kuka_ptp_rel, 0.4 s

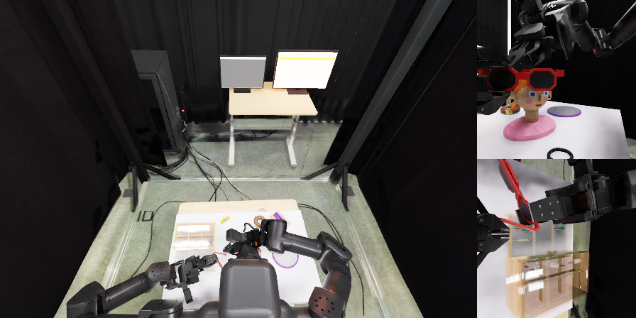R joints -51 -38 64 -129 -54 60 19, 322 65 163, 0 71 -71, 100 0 1, 0. L joints -25 82 -75 -121 -49 -17 36, 289 119 153, 33 -94 0, 0 0 -100, 30. Camera -42 38 1211, 68 -4 -73, -3 -100 2

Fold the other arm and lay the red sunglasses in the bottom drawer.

R: PTP_REL {A1 2.68, A2 2.22, A3 -2.07, A4 -4.64, A5 -4.93, A6 5.00, A7 -7.91}
L: GRIP(19.0)
